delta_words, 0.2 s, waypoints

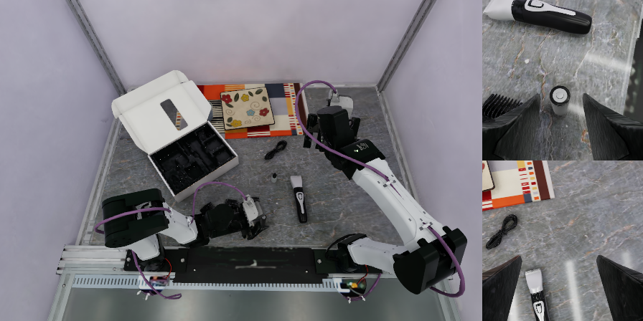R 235 715 484, 15 57 81, 99 -3 -16, 86. L 44 902 288, 90 30 31, 33 -1 -94, 48. Camera 944, -3 87 49, 100 3 0

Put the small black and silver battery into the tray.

R right 0 tipaway 0 L right 2 up 2 away 1 tipright 1 open 1
